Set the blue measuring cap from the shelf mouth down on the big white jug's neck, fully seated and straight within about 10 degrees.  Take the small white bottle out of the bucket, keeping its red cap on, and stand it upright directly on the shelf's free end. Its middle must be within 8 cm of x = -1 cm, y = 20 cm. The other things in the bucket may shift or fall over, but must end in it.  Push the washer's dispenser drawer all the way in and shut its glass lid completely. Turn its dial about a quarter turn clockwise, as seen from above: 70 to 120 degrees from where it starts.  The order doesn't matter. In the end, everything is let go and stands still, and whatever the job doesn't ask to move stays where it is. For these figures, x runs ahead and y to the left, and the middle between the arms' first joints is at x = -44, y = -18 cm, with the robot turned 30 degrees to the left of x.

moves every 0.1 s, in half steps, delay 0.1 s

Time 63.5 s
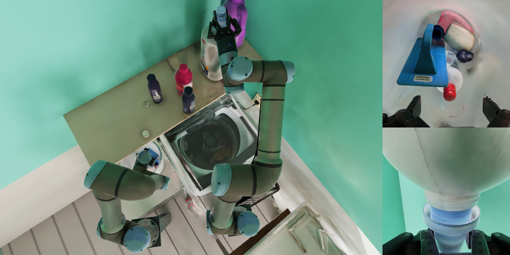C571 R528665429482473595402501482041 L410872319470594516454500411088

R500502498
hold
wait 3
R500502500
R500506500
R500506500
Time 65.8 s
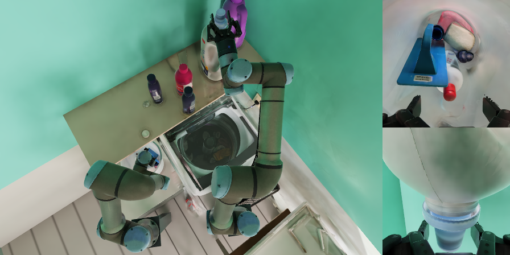C571 R528667428482473594402501482065 L410872319470594516454500411088

R502496502498500500520
R500502502498500500511
R502504502
R502504502
hold
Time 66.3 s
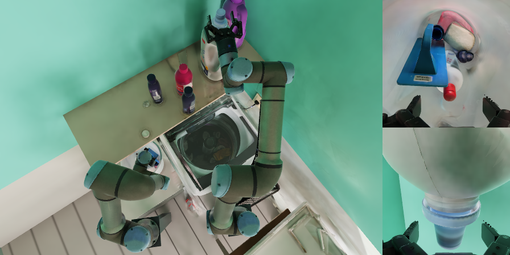C571 R528666428482473595402501482088 L410872319470594516454500411088

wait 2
R507494481498498500500
R521476430492496497500
R535456364486492496500
R536450317483488495500
R526462318482488497500
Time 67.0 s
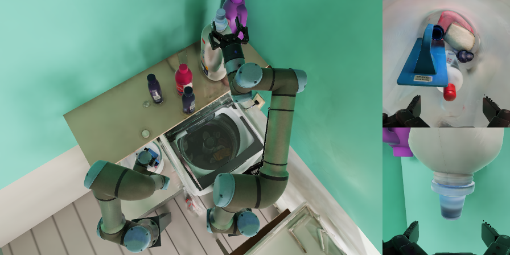C571 R532661413478479595402501478088 L410872319470594516454500411088

R512478366486490498500
R504490436494496499500
R500498484
hold
hold
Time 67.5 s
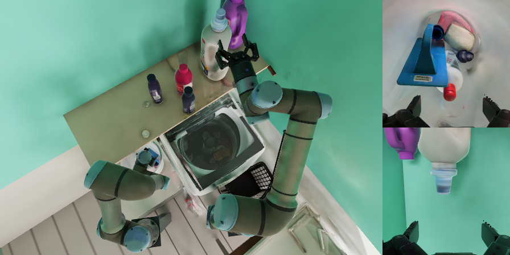C571 R535658392473486595404501473088 L410872319470594516454500411088

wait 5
L495510503500496500491
L491518507500492500491
L487526508500488500483
L487526508500486500491
L485528508500486500484
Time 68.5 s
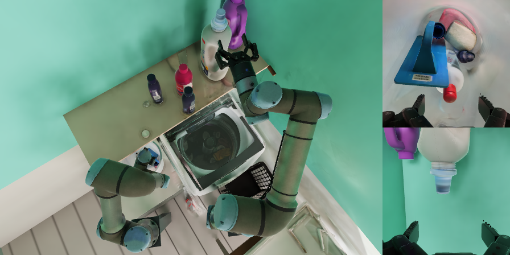C571 R535658392473486595404501473088 L408875320469594514459500409074

L485526508500488500492
L485528506500492500487
L489526506500492500494
L489528506500496500493
L489528506
